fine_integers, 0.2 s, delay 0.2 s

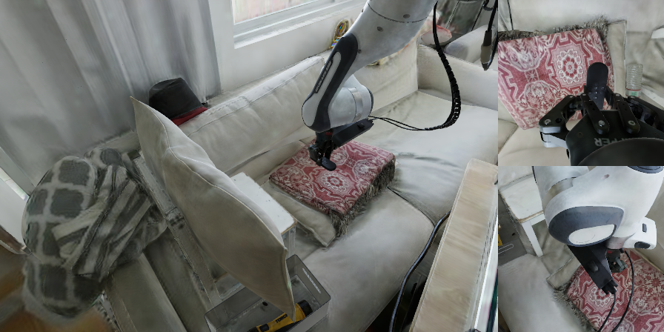R 531 -147 259, -3 0 -100, 26 96 -1, 37. Camera 253 535 925, 49 -52 -69, -77 -64 -6
53077,-14700,25933,-4138,-30835,28,3655

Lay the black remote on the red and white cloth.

54244,-21175,23785,-3895,-31110,307,36
